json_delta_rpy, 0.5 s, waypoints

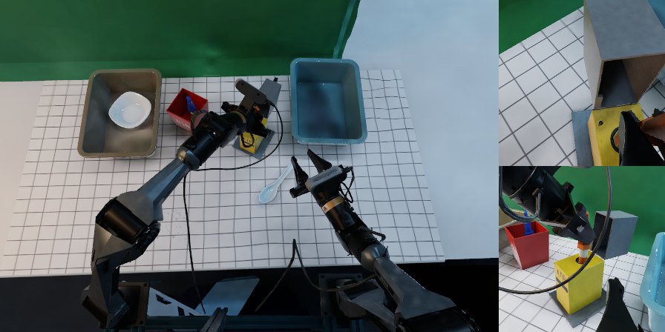R 329 -182 190, 90 41 -13, 42 -91 0, 39. L 471 -71 158, 55 -42 -72, -62 -79 -1, 17. Camera 73 -32 878, 33 -2 -94, -3 -100 1

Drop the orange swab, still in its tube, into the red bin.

{"right": {"position": {"x": 0.2, "y": -0.2, "z": -0.1}, "rotation": {"roll": 0.0, "pitch": 0.0, "yaw": -0.1}, "grip": 0.40}, "left": {"position": {"x": 17.5, "y": 43.7, "z": 75.1}, "rotation": {"roll": -1.3, "pitch": -1.3, "yaw": 3.8}, "grip": 0.00}}
